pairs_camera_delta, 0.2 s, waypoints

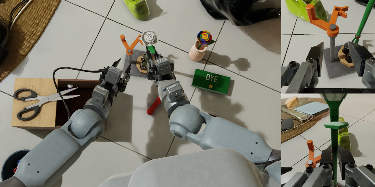R 25 -153 1246, -36 -80 48, 93 -37 8, 9. L -55 -105 1304, 35 -68 64, 91 41 -7, 37. Camera 1435, 0 -17 -99

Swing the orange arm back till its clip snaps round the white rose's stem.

R: position x=+0 y=+0 z=+0 rotation rx=+0.1 ry=+0.0 rz=+0.0 grip=-9 | L: position x=-8 y=-36 z=-18 rotation rx=-1.7 ry=-2.5 rz=-10.1 grip=+1
